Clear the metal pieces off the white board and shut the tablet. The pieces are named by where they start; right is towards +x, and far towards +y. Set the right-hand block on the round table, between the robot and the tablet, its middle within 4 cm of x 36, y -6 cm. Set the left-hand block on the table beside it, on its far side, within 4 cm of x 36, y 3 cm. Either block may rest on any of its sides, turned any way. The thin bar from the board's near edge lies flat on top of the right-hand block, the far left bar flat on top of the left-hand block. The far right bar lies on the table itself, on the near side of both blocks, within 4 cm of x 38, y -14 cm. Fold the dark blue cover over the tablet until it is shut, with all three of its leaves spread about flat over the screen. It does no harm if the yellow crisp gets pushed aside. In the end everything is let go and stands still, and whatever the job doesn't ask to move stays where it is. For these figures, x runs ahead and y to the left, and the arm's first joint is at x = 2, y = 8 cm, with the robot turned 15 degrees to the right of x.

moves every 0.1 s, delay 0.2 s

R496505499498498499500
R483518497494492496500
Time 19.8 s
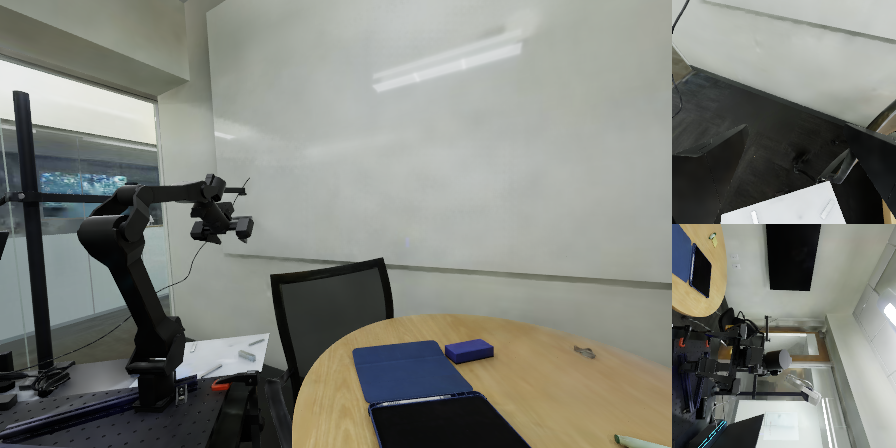C504 R411527474509562578599498490087

R467535493488483492500
R452551485482474488500
R444563473479467484500
R441569459477461481500
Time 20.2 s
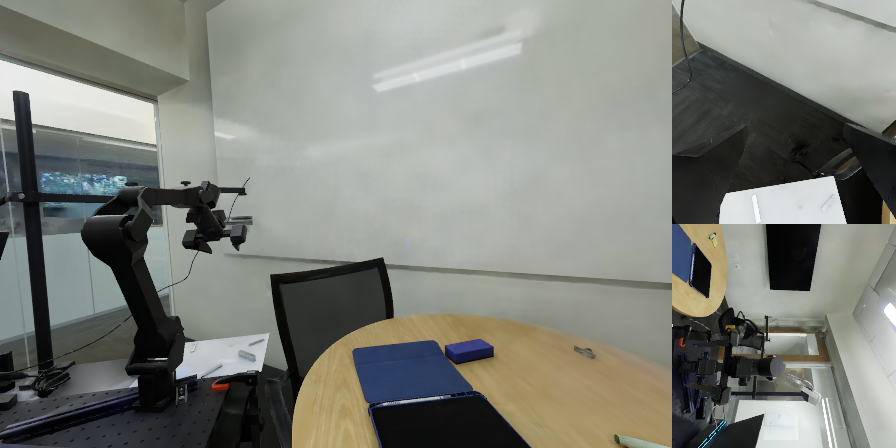C504 R402537471501570572599491507087

R444572446476456478500
R452570435476452476500
R465565428477450476500
R480557425478451476500
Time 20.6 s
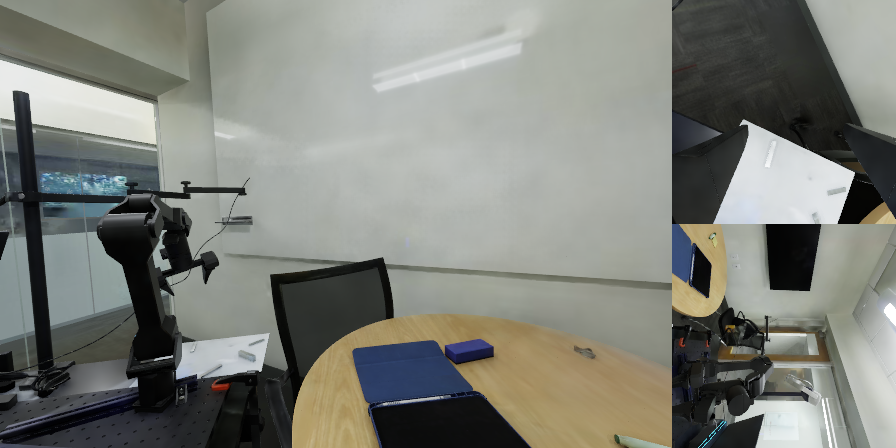C504 R380564451490590543574478564087

R493548429481453477500
R504538437484457480500
R511528450486464483500
R512519464490473487500
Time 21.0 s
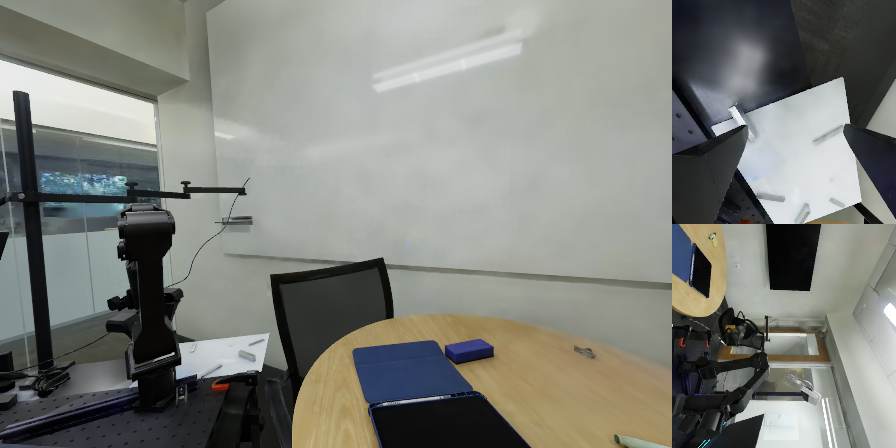C504 R374585421502599511510488599087

R509510480494484492500
R504504492498494497500
hold
hold
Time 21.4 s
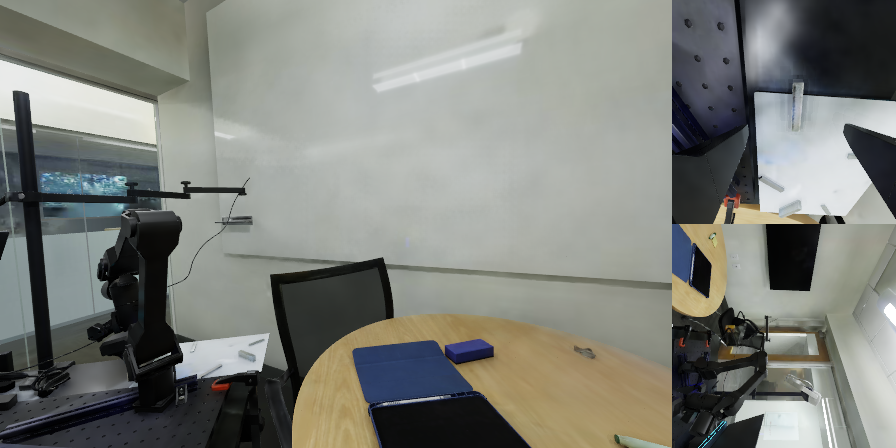C504 R379592408515599502477502597087

hold
hold
R496505501500500500460
R493509502500500500460
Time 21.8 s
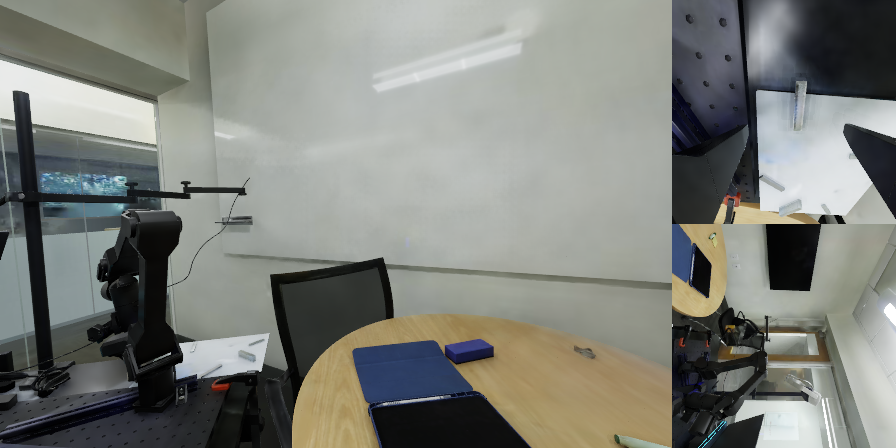C504 R379592408516599502477502597087

R492511502500501500460
R496512502500501500479
R499513500
R501509500
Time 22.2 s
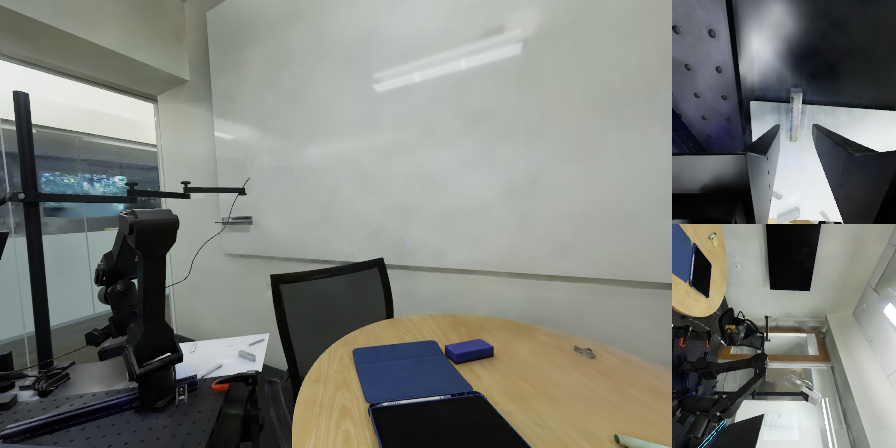C504 R377595409516599502478502597029

R501506500
R500502500500500500472
R500501499500500500472
R500500500500500500486
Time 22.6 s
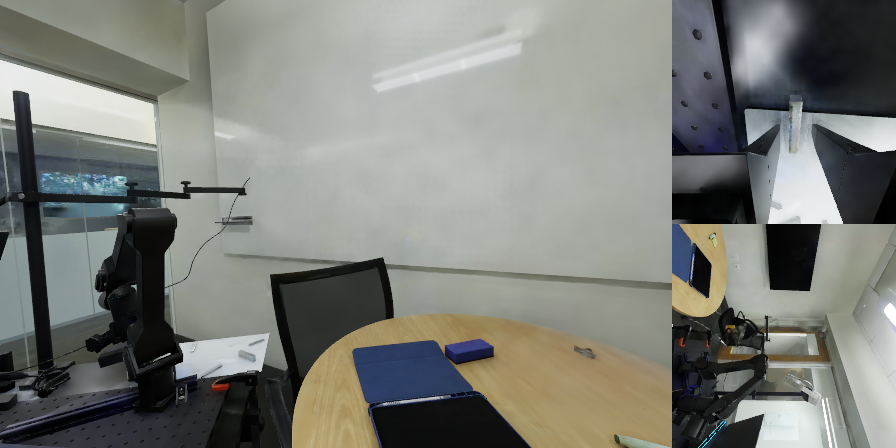C504 R377598409516599502478501597021

R501500500500500499493
R500500500500500500493
R499500500500500500493
R500491500
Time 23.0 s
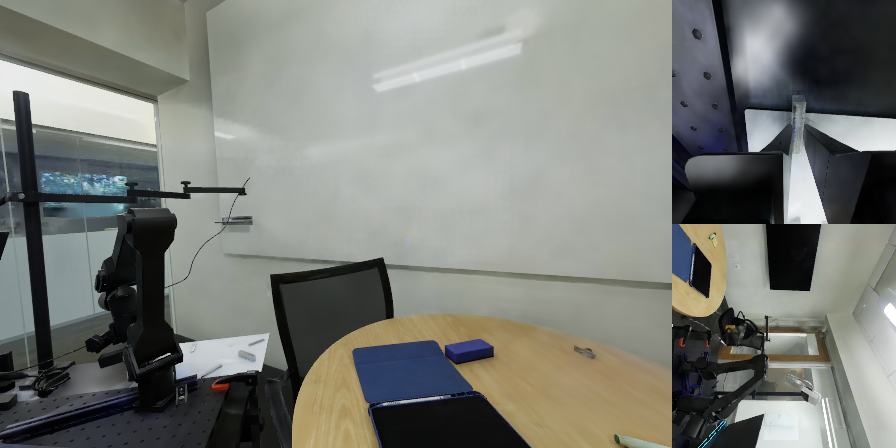C504 R377599409516599502478501597008

R500482500
R513473510500508500493
R527469520500517500493
R535467523500521501493
R537467519500521500493
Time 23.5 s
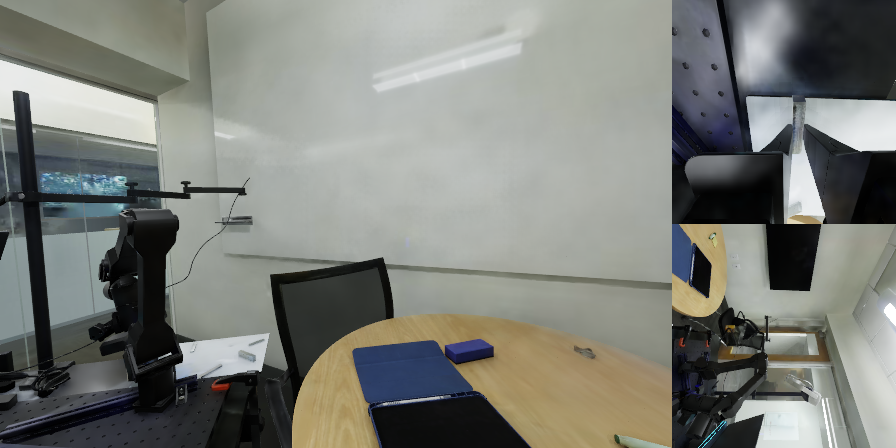C504 R379591412515599501485501599008

R539467514500521500493
R540467511500521500493
R541467506500521500493
R542467502500521501493
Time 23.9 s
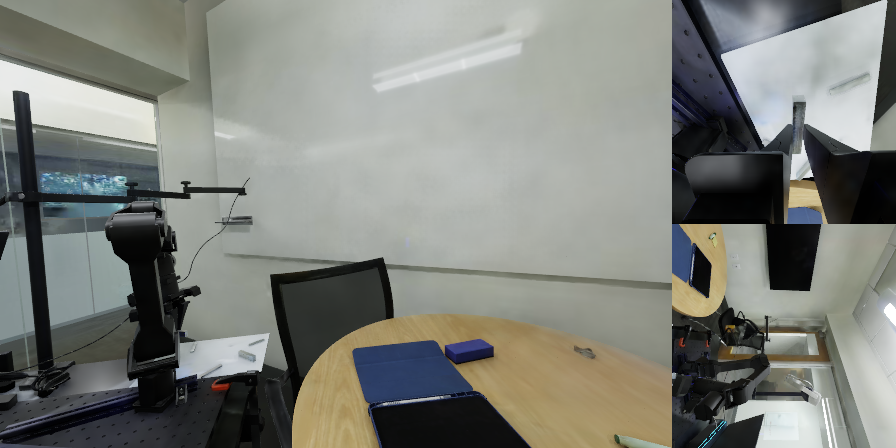C504 R393578420515599497515501599008

R525480500500512500493
R508493500500503500493
hold
hold
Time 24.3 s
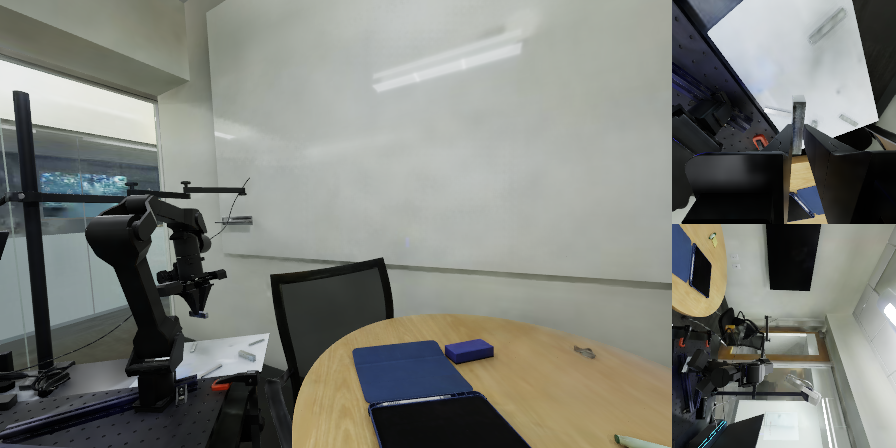C504 R405568421513599493536502593008

R501500501500501500493
R504501503500506500493
R508502507500512500493
R514502510500518501493
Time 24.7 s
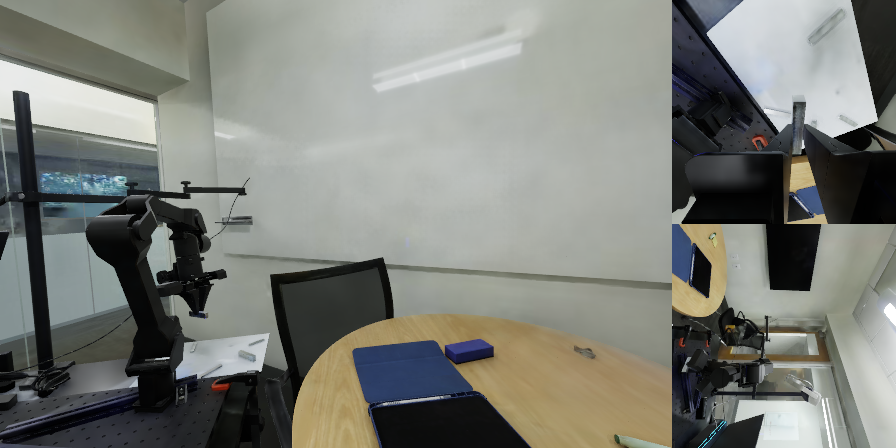C504 R406568421513599493537502593008

R519503512501523501493
R525504513501528500493
R531506513501532500493
R538508512500536501493
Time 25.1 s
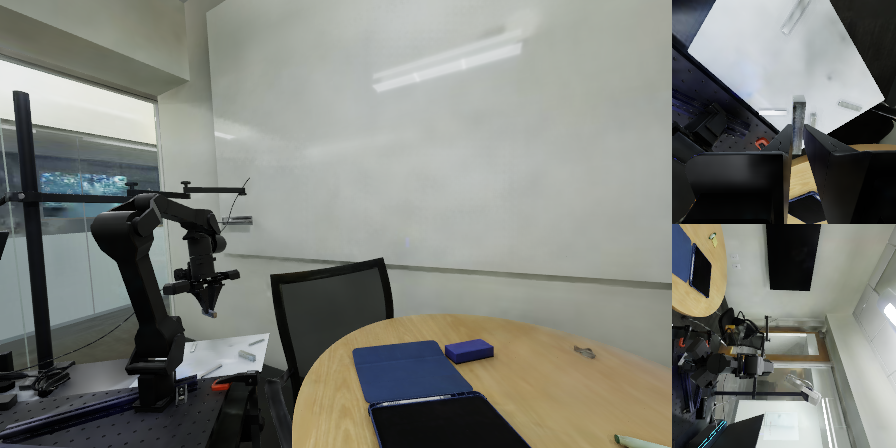C504 R412569426510599490560502580008

R544510509500539501493
R550512505501541500493
R555514499501543500493
R558516493500544500493
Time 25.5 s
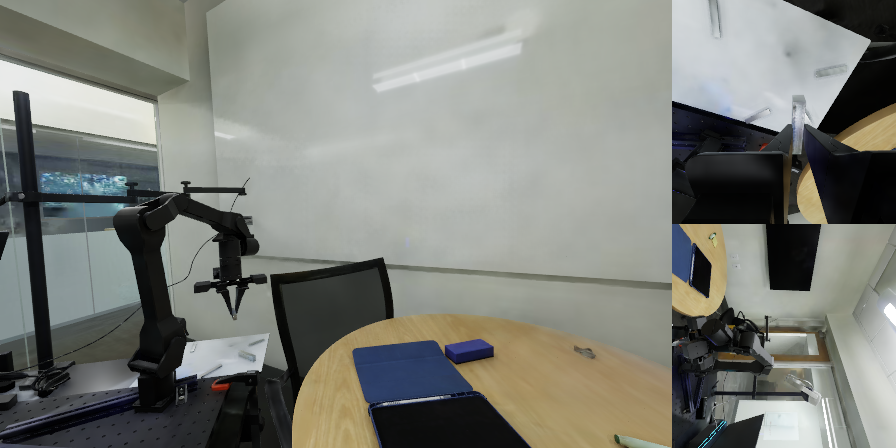C504 R427573431504599486592502540008

R560518485500545501493
R560520477500546500493
R560522470500546500493
R556523462500544501493
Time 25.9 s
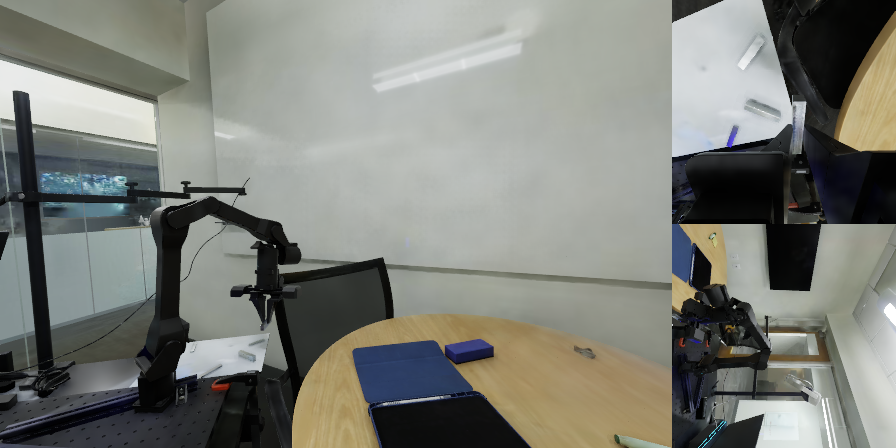C504 R451580429495599486598502480008

R551523456500542501493
R545523453499540500493
R538523452499538500493
R532522451500535501493
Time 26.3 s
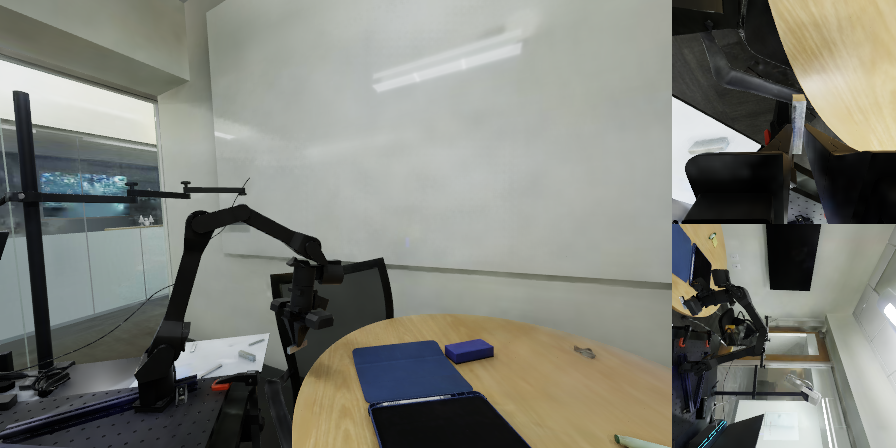C504 R473589414488599490569501427008

R525520453500531501493
R518518459499526501493
R513514466499520500493
R509510475500515500493
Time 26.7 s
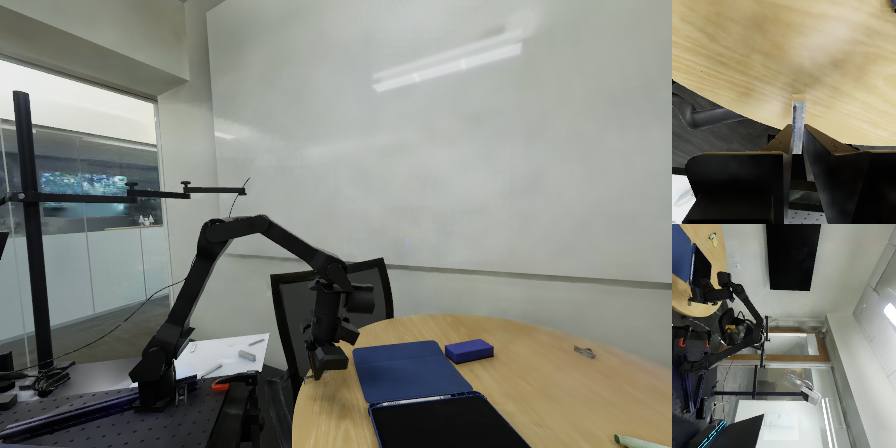C504 R486598396483599496529501404008

R505506485500509500493
R502502494500504500493
hold
hold
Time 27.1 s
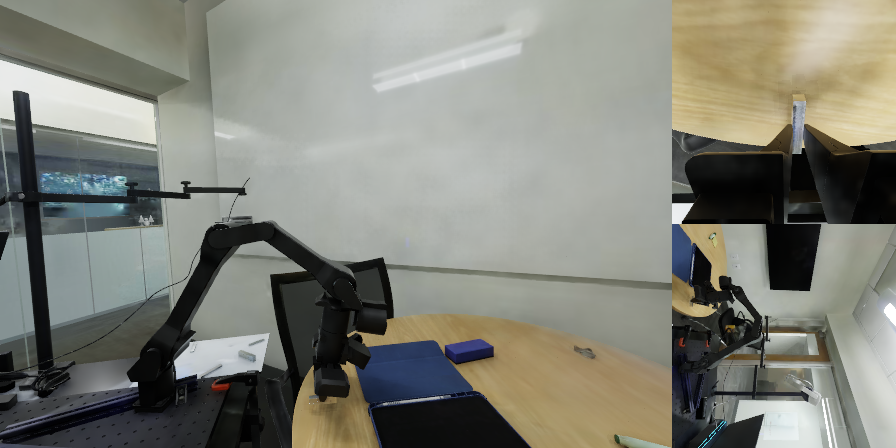C504 R490602387482598498511500401008

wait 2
R500502500
R500504500
R500505500
R500505500
R500505500
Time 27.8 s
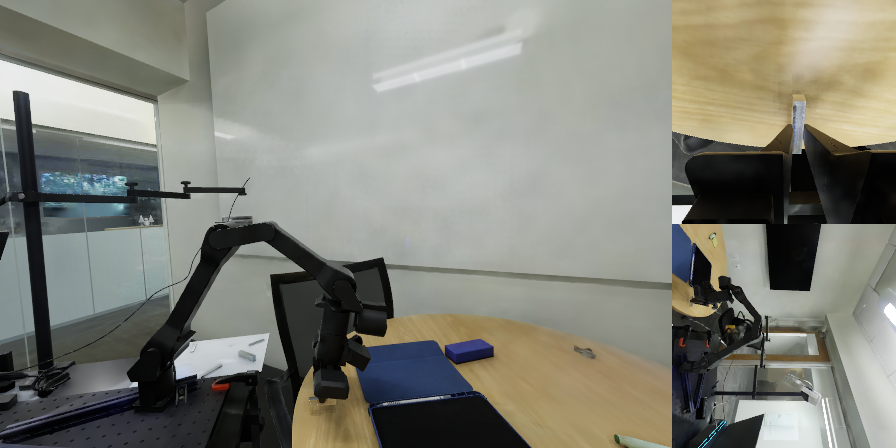C504 R489602387482598498510500401008

R499505500
R500505500
R499505500
R499505500
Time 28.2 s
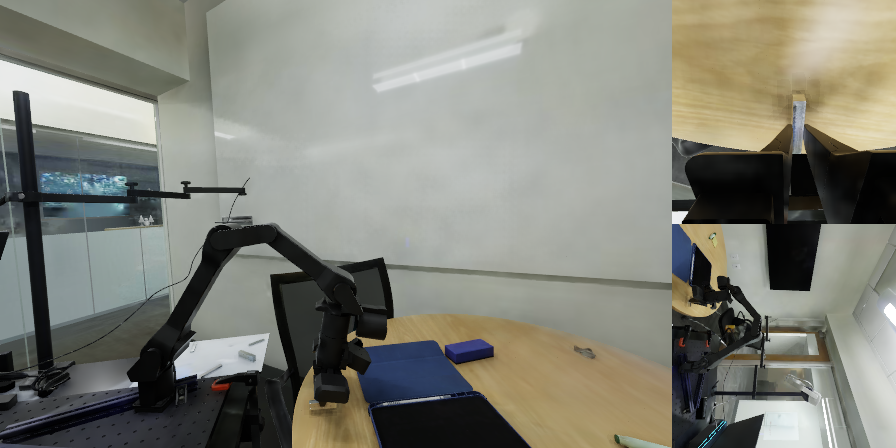C504 R489604387482598498510500401008

R500504500
R500504500
R500504500
R500503500
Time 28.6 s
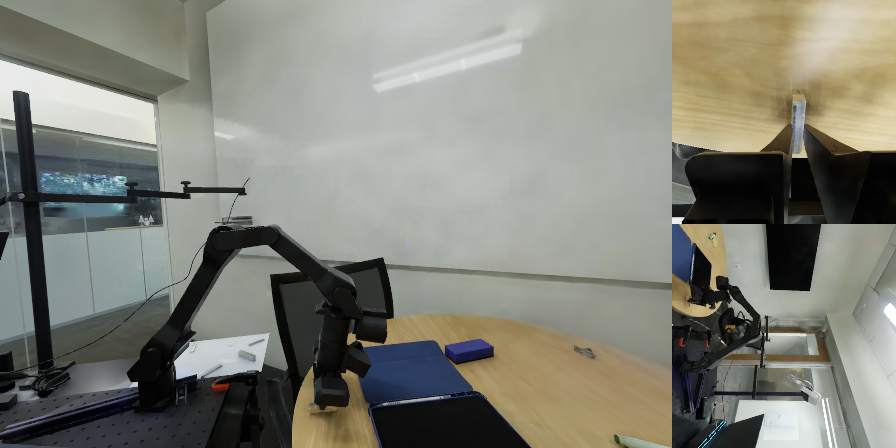C504 R489606387482598498510500401008

R499503500
R499503500
R499503500
R500500500
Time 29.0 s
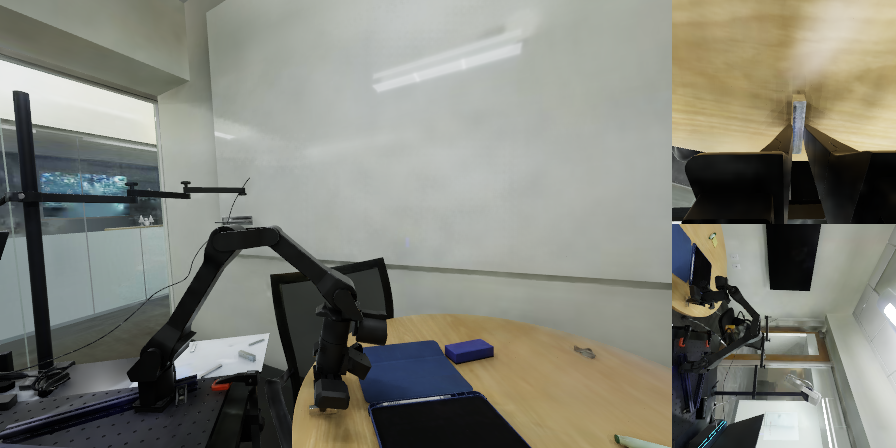C504 R489607387482598498510500401008

R500500500
hold
hold
hold
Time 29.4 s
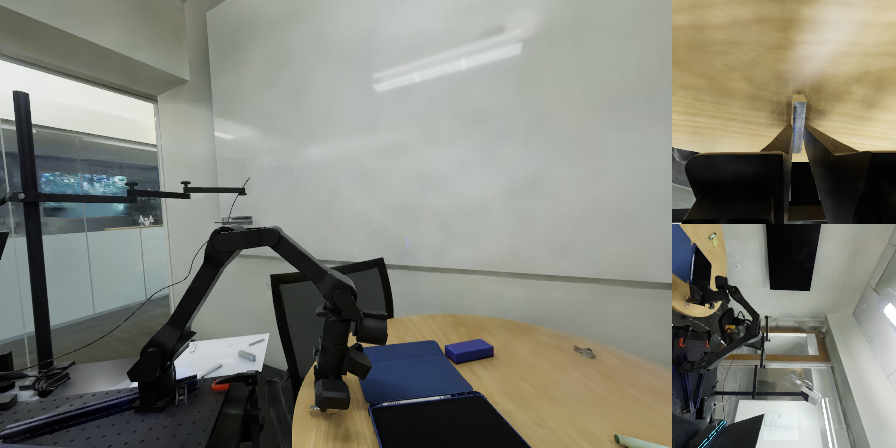C504 R490607387483598498510500401008

hold
R500500500500500500517
R500500500500500499517
R500500500500500499516
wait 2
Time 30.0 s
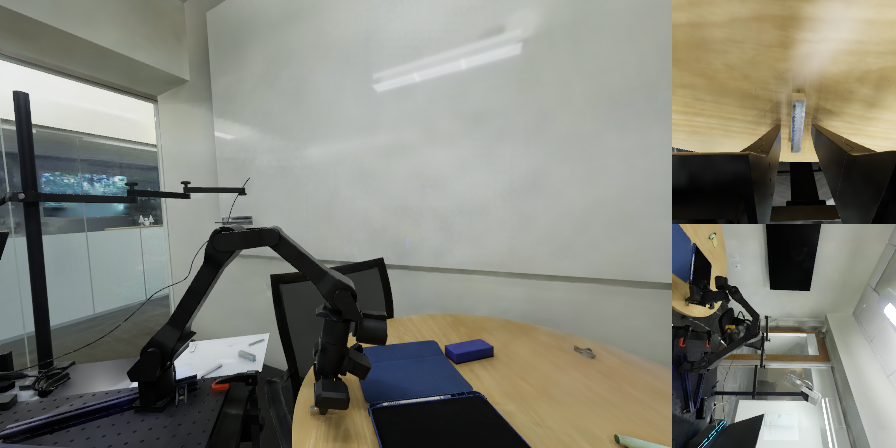C504 R489607387482598498510500401026

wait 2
R500492500
R500485500
R488474514499508498505
R475467527499516496505
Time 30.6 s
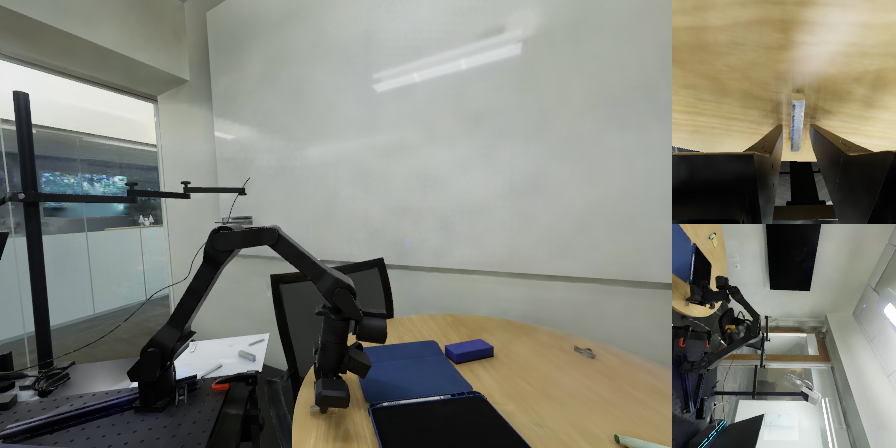C504 R490605387483599498510500401024

R468464534499521494500
R467464532498521494500
R465465531498520494500
R465464530498520494500
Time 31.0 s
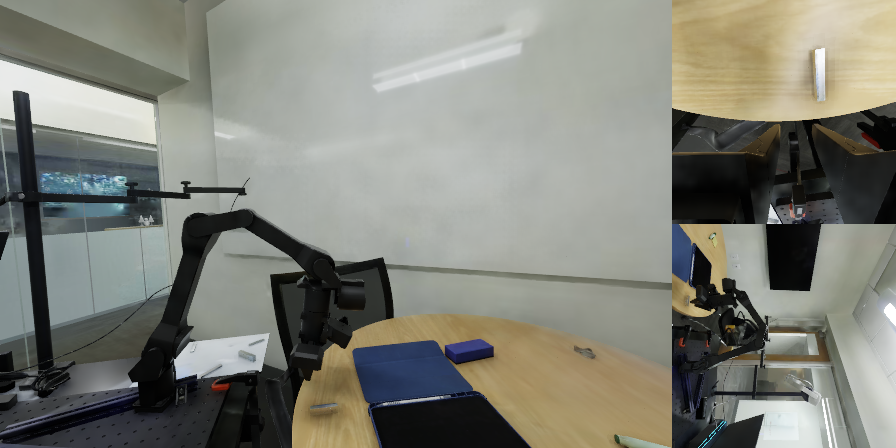C504 R481592397489599499489498401029

R464465528498521494500
R463464527498521494500
R478479515499512497500
R493493505500504499500
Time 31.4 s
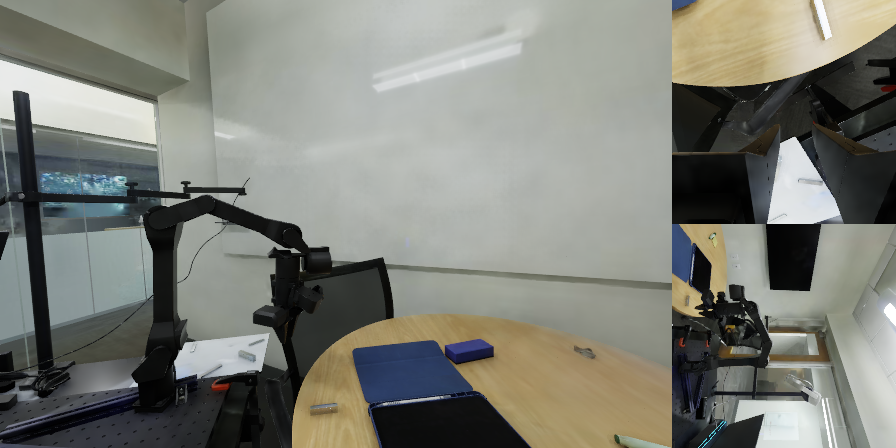C504 R467577408496600497461496408029

hold
hold
hold
hold
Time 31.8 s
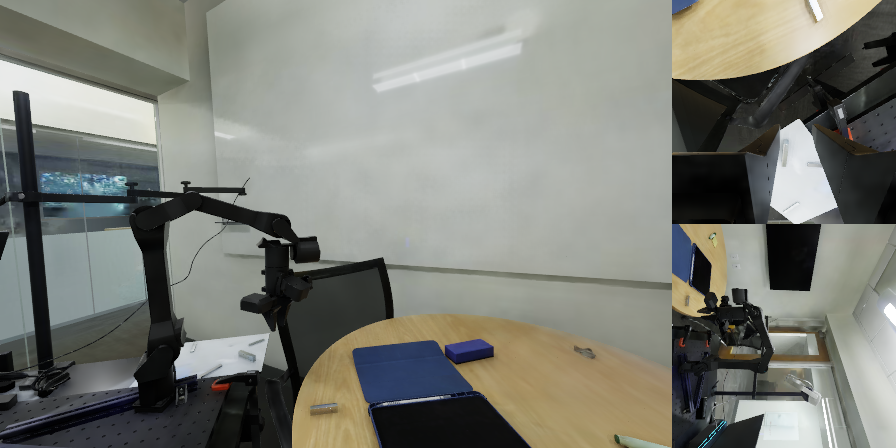C504 R463573410498600496455496411029

R497503503
R490510512500501500500
R481519523500502499500
R471527531501503499500
R464531531501504499500
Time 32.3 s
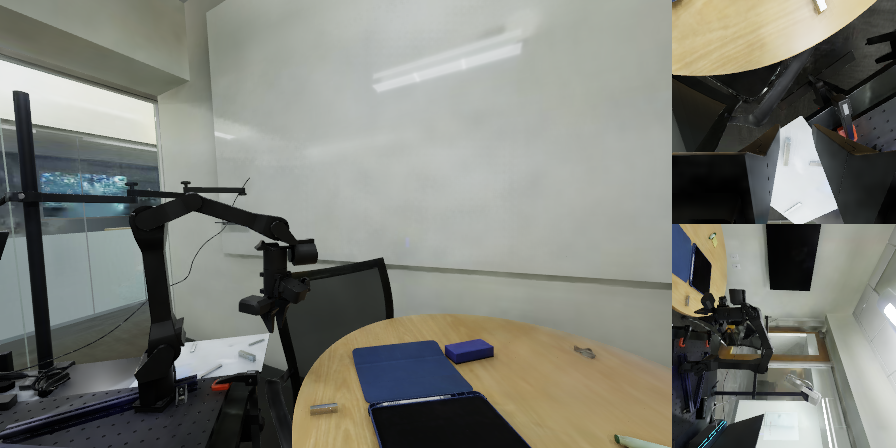C504 R460576413498600496454496411029

R460531527501504500500
R461528521501504500500
R467523514501503500500
R479514507
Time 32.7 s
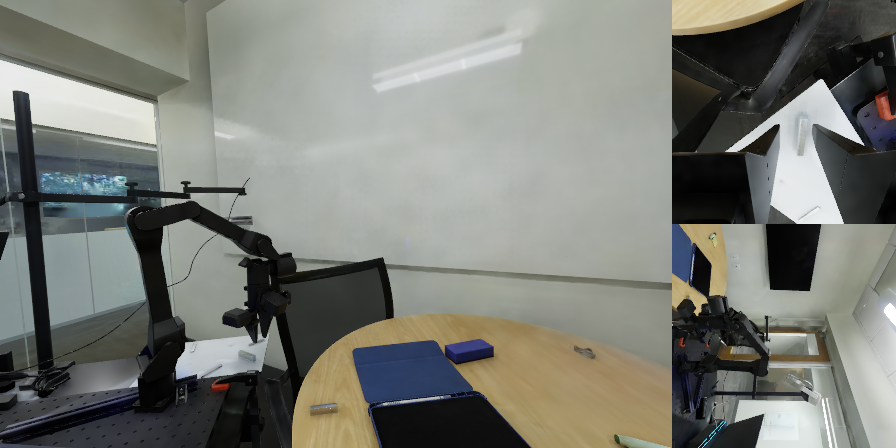C504 R446588424499600496450496414029

R492506502
hold
hold
hold
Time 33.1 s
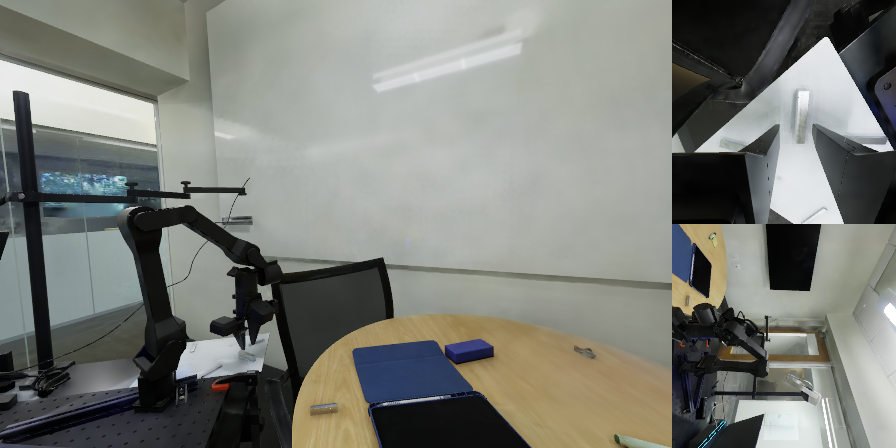C504 R438593426499600496448496415029

hold
R499504496
R498508492
R499507493
R500508497
R500511500
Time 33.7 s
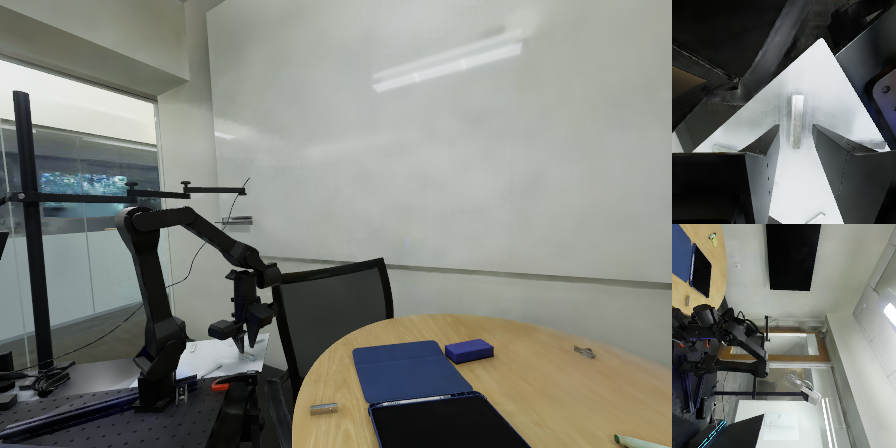C504 R438595425499600496448497415029

R500510500
R500506500
R500503500500499500471
R500501500500499500471
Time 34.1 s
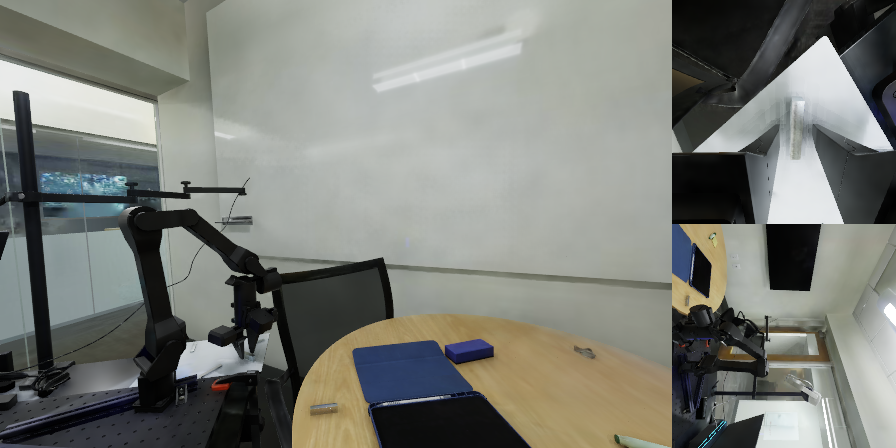C504 R438598424499600497448497415029

R500500500500500500486
R500500500500500500493
R500500499500500500493
R499500499500500500493
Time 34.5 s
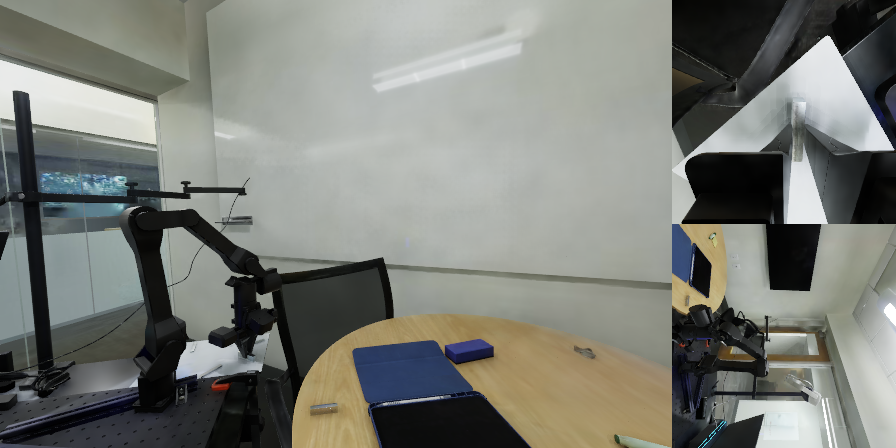C504 R438599424500600497449497414008

R500491500
R500482500
R512473489500493500493
R524469477500486500493
R519480483500489499493
R506493495500496499493
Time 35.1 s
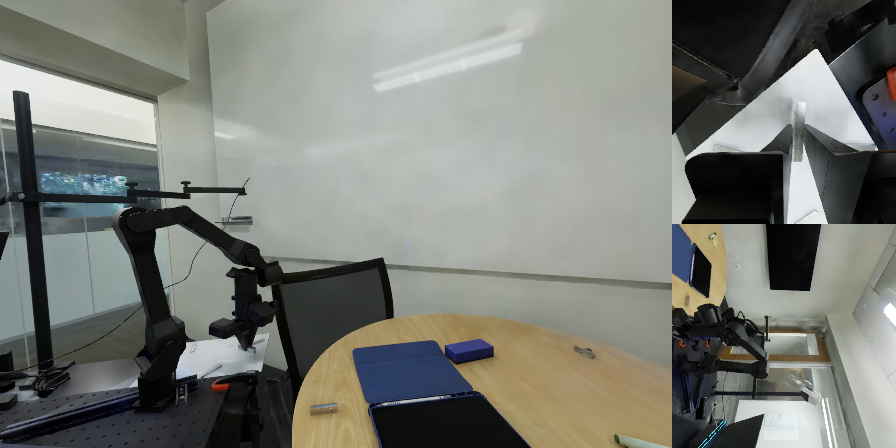C504 R441591422499600497453497412008

hold
hold
hold
R504499500
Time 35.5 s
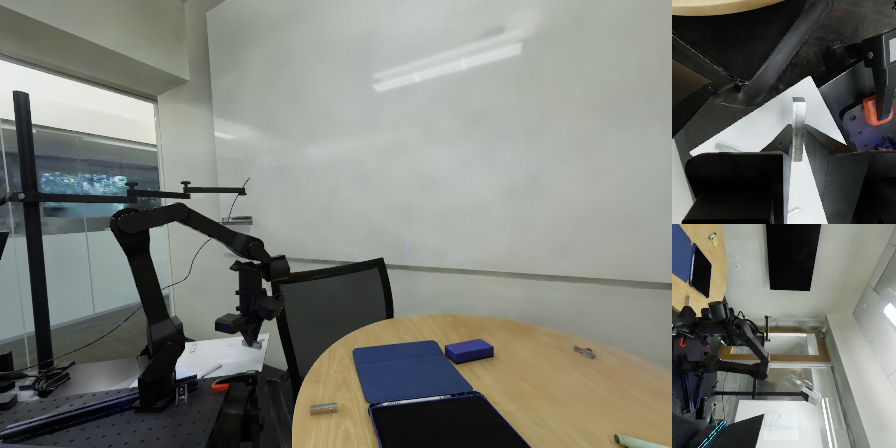C504 R444588419499600497459497409008

R513500497
R525500494
R537502488
R547503480
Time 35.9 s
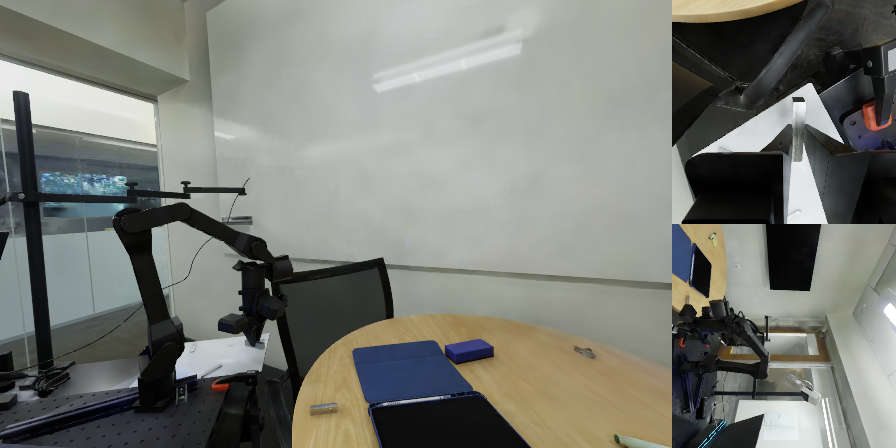C504 R447588419499600497459497409008

R554506471
R557508461
R557511450
R553513441
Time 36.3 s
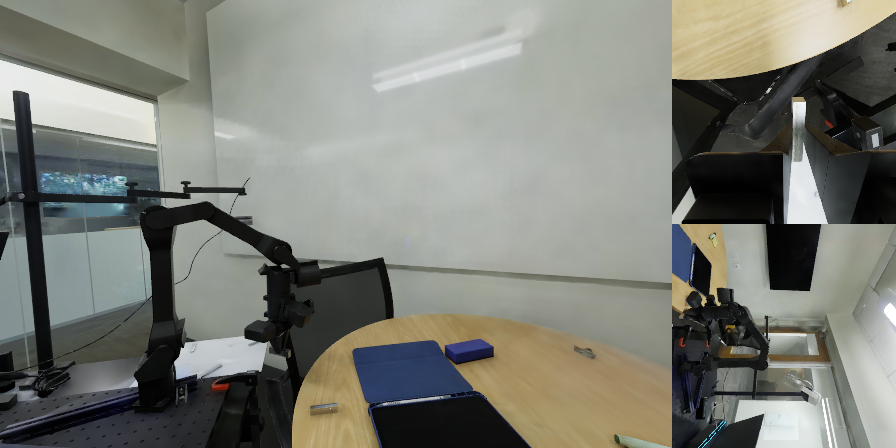C504 R466590410499600498459498409008

R546516435
R537517432
R528517434
R518516443
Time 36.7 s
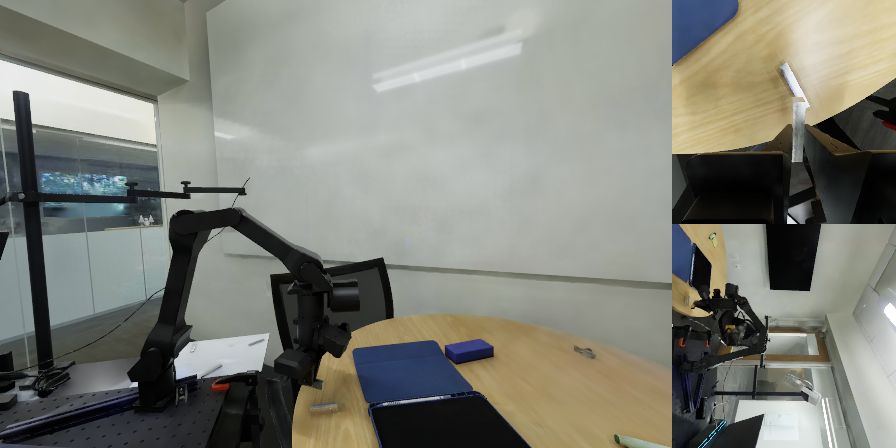C504 R486596387499600499459499409008

R511513456
R506507473
R502503489
R500500498
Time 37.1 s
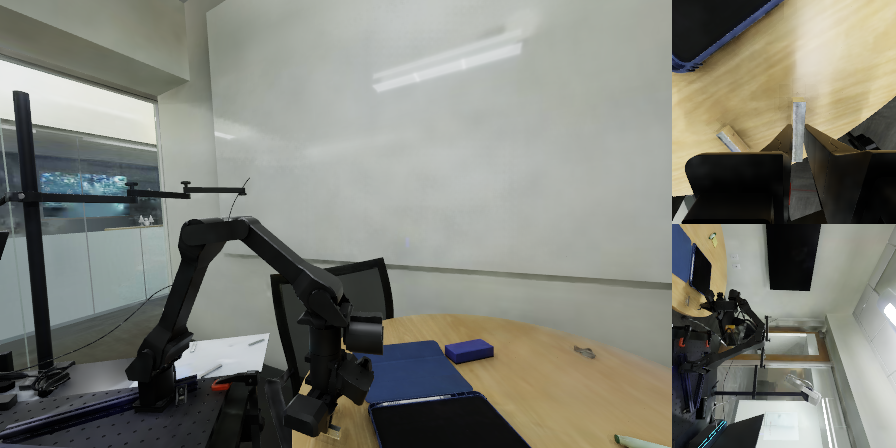C504 R493602366499600500459500409008

hold
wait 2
R500506500
R500512500
R499514500
